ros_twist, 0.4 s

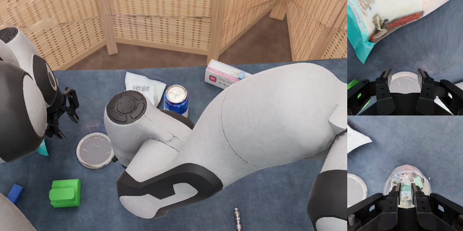R 278 115 99, 0 0 -100, -81 -58 0, 18. L 431 311 63, -12 -17 -98, 81 -59 1, 46. Camera -51 50 1017, 47 -2 -88, -4 -100 0

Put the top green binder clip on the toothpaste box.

right_twist: {linear: {x: -0.001, y: 0.000, z: 0.023}, angular: {x: 0.00, y: 0.00, z: 0.00}}
right_gripper: {position: 0.008}
left_twist: {linear: {x: 0.000, y: 0.000, z: 0.000}, angular: {x: 0.00, y: 0.00, z: 0.00}}
left_gripper: {position: 0.046}
